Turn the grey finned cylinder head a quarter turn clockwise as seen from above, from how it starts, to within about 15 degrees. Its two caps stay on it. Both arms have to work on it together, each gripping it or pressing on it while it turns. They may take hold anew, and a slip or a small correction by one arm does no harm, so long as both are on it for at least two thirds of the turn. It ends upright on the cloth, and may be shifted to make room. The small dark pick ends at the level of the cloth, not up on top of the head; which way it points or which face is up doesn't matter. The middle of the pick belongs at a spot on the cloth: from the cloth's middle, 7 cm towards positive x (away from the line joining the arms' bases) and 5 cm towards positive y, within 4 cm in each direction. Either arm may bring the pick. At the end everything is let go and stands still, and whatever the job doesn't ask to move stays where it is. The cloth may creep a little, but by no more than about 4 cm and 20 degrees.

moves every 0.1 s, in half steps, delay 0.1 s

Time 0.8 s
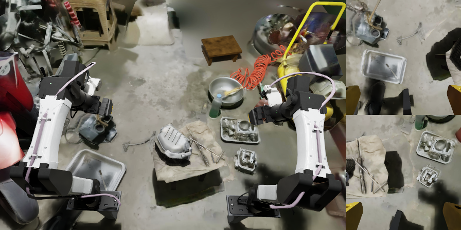C556 R593679365480588542596508528083 L433672368508592539599499484090

R428544507510440517500 L564526500496504502500
R427546508508440516494 L566532501493504502500
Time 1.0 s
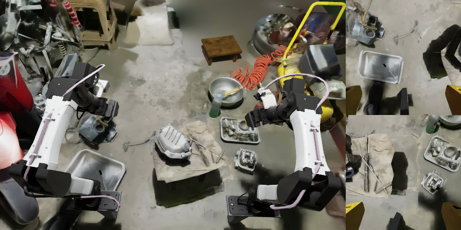C556 R588683366472587541591511541080 L439673367509592538598499480088

R428550509505440516500 L568534503493504502500
R430550508507442518495 L568534503493504502500
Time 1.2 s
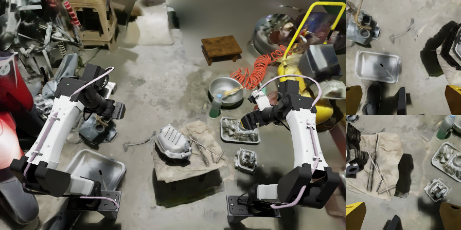C556 R584687367463585537584513553076 L445676367510593535597499477087

R431548509507442518500 L568534503493504502500
R431548506509442519495 L568534503493504502494
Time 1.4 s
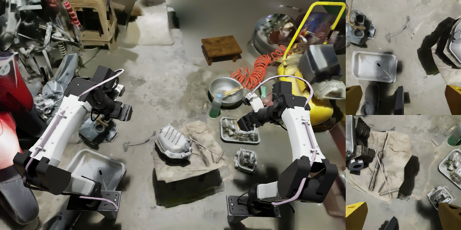C556 R579691368456584532575515564073 L451678366510594533597498474087

R431546506509442519500 L570534502493504502494
R430548503507442520494 L570534502492506501495
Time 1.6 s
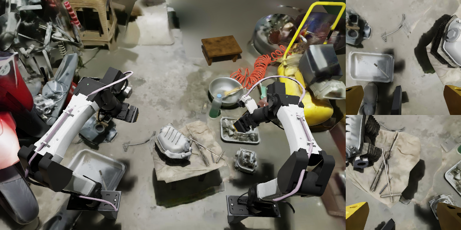C556 R575696369449582526566517574070 L457681366511595530596498471083

R431546506507442520500 L570532502493506502500
R432546505509442519495 L572530503494506501500
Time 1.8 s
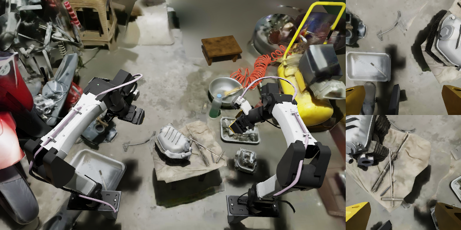C556 R570700370443580519554519582066 L463684366511596527595498469080

R434544506510442520500 L575524506496508499500
R434540509513444522494 L577520507498508499500
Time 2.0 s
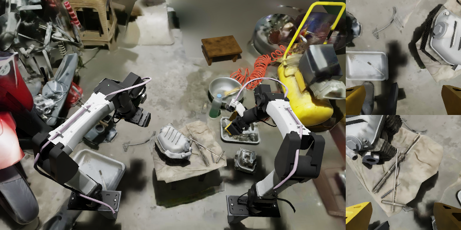C556 R566705370439578510542522588063 L468688365510597523594498466080

R435536514516444522500 L580516509500508497500
R435528521518446523500 L581514508498508496500
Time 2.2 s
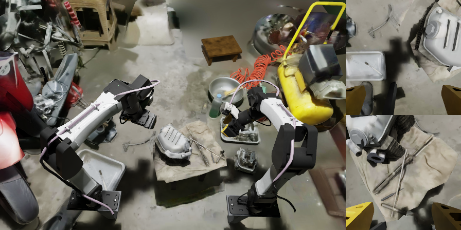C556 R562711370435576500528524593059 L474691365510597520593498463080

R436526523518446523500 L581516508498508496500
R436528520515446523500 L584516507496508495500
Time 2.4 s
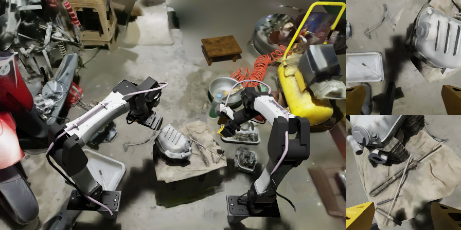C556 R556715372432573491511522597058 L481694365510598518592498460080

R437532515515446523500 L586518504496510495500
R437534518515446523500 L586518504496510495500
